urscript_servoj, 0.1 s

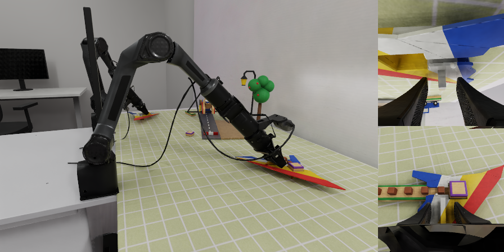R joints -7 115 -67 -79 7 85, 501 -389 38, 67 -21 -71, -28 -96 2, 39. L joints 49 81 -21 -78 22 -66, 236 429 36, 60 10 -79, -8 99 6, 38. Camera 32 -842 319, 35 89 -28, 93 -36 1
servoj([-0.1176, 2.0060, -1.1754, -1.3863, 0.1308, 1.4887]) # right
rq_move(156) # right
servoj([0.8617, 1.4184, -0.3698, -1.3694, 0.3903, -1.1589]) # left
rq_move(157) # left

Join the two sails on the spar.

rq_move(171) # right
servoj([0.8666, 1.4409, -0.3604, -1.3848, 0.4202, -1.1679]) # left
